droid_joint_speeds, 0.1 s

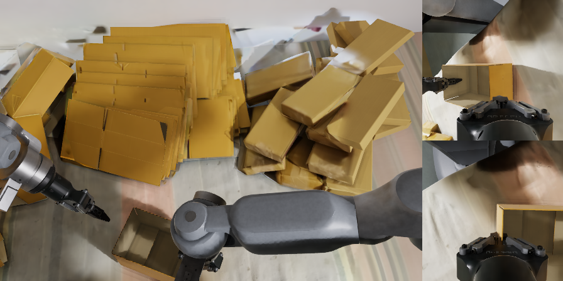R joints 13 83 -82 105 -9 -16 -69, 264 72 49, -3 3 -100, 11 99 3, 3. L joints 114 57 -5 -107 48 -14 -47, 299 293 134, -9 -58 -81, 11 81 -58, 0. Camera 101 6 995, 46 11 -88, 23 -97 0

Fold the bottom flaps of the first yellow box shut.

[-0.01, 0.00, -0.01, -0.02, -0.01, 0.01, 0.01, 1.00, 0.00, 0.00, 0.00, 0.00, 0.00, 0.00, 0.00, 1.00]
